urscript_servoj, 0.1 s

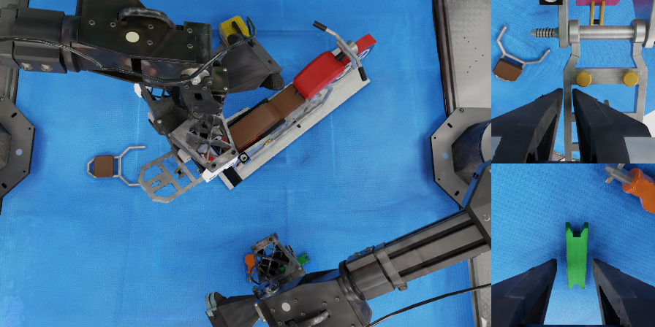R joints 29 34 -3 0 73 -1, -203 -101 15, 13 -22 -97, 86 50 0, 26. L joints 2 14 -4 -10 91 -37, -21 80 178, -17 19 -97, -77 -64 1, 6. Camera -141 5 675, 19 -3 -98, 1 -100 4
servoj([0.5080, 0.6004, -0.0488, 0.0033, 1.2766, -0.0172]) # right
rq_move(151) # right
servoj([0.0274, 0.2481, -0.0655, -0.1659, 1.5818, -0.6406]) # left
rq_move(233) # left

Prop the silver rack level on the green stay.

servoj([0.5030, 0.6027, -0.0542, 0.0021, 1.2735, -0.0201]) # right
rq_move(146) # right
rq_move(255) # left
